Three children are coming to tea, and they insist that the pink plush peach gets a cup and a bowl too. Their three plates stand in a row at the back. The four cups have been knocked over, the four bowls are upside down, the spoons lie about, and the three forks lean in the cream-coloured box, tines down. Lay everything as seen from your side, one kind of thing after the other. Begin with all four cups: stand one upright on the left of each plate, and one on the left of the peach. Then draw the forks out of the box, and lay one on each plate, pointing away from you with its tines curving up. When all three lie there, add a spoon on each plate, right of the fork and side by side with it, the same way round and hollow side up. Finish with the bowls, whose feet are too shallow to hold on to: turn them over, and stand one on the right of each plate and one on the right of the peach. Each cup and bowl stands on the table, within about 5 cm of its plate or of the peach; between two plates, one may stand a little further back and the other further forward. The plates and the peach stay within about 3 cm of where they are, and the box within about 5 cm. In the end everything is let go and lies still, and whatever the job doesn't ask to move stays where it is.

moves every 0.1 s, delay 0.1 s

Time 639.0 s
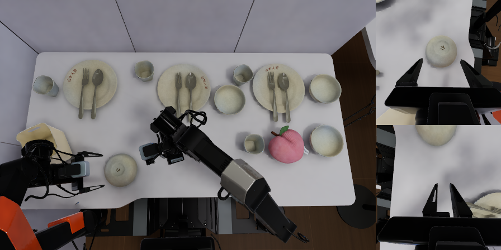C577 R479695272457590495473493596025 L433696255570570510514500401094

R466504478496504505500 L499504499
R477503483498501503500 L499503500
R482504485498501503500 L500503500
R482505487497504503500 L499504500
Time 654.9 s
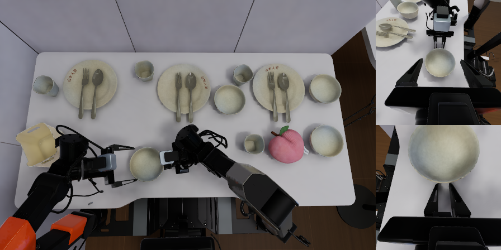C577 R481711264429569489485500599022 L462685260586550512515498401094

R524482502499506499500 L502503494502500510460
R526478503500506500500 L504501493502500510460
R526476503501510500540 L505501493502501510469
R529476501501514500540 L505502492503501511482
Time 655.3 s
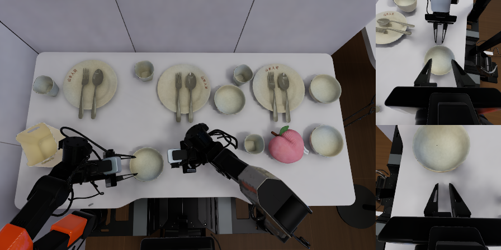C577 R488706265428570494492501600029 L462686259579560514516502401043

R525479500501512500540 L504501492503501509494
R525478500501513500539 L504501491503501510500
R529477500501516499526 L504503492502500512500
R524481499501512500511 L505501493502501509500
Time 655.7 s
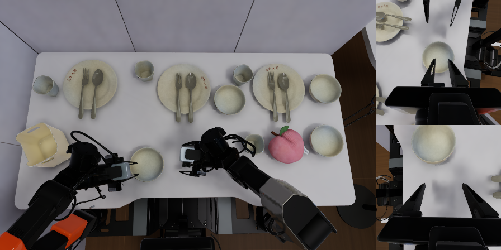C577 R498699266429571506510501599087 L463687256568571517516508402031

R524478499501512501500 L504501492502501509500
R529478500500515500500 L504502492502500511500
R526481499501512499500 L505501492502501509500
R526479499502513500500 L505501492502501510500
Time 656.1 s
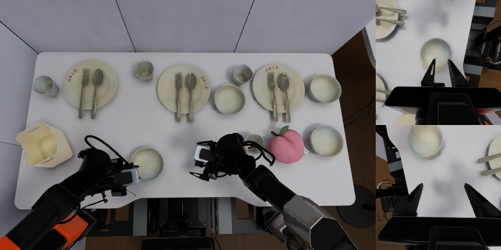C577 R509691266433571520529501596093 L464687253557580519514514402031

R529478499500516500500 L504504492501501512500
R524481499501512500500 L505503493501502509500
R524479500502512500500 L504503493502501510500
R529479500501516499500 L504503492502500513500
